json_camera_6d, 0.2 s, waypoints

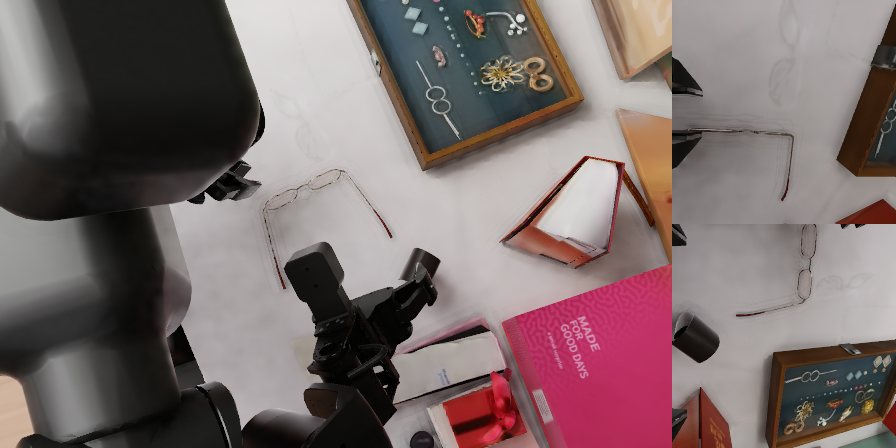R 55 71 1020, 19 -42 89, 87 -35 -35, 107. L -127 -61 1152, 59 14 80, 47 74 -48, 26. Camera 1190, 0 -19 -98
{"right": {"position": [0.055, 0.071, 1.020], "rotation": [-0.463, -0.834, -0.300, 0.867, -0.354, -0.352], "gripper": 0.107}, "left": {"position": [-0.127, -0.061, 1.152], "rotation": [0.655, -0.661, -0.366, 0.474, 0.737, -0.482], "gripper": 0.026}}

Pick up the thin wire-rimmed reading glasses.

{"right": {"position": [0.055, 0.071, 1.021], "rotation": [-0.463, -0.834, -0.300, 0.867, -0.355, -0.351], "gripper": 0.107}, "left": {"position": [-0.110, -0.046, 1.163], "rotation": [0.646, -0.670, -0.365, 0.487, 0.730, -0.480], "gripper": 0.026}}
